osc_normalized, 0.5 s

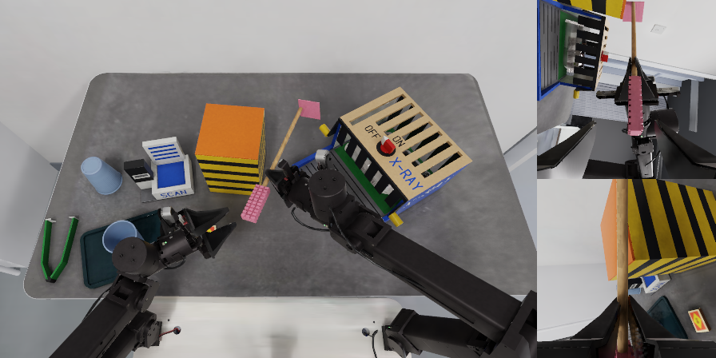R 315 12 260, 62 70 -36, -19 -31 -93, 9. L 213 98 250, 49 -87 6, 17 16 97, 58. Camera 2 8 893, 43 1 -90, 2 -100 0

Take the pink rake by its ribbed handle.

[0.000, 0.000, 0.000, 0.000, 0.000, 0.000, 1.00, 0.003, 0.002, 0.002, 0.000, -0.006, 0.003, -0.31]
